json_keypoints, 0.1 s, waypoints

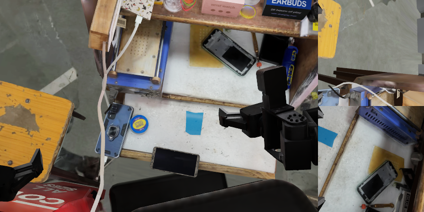R 278 -194 196, 55 12 -82, 12 -99 -6, 107. L 260 335 245, 80 -20 -57, -26 -96 -3, 107. Camera 152 31 864, 23 -4 -97, -16 -99 0
{"right": {"points": [211.3, -208.0, 294.6, 270.1, -130.9, 199.7, 285.4, -256.3, 191.7]}, "left": {"points": [164.7, 358.6, 313.7, 243.7, 273.8, 243.1, 276.7, 396.0, 246.9]}}

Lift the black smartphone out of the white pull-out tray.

{"right": {"points": [204.0, -175.8, 230.0, 260.9, -90.9, 140.8, 287.9, -214.1, 130.6]}}
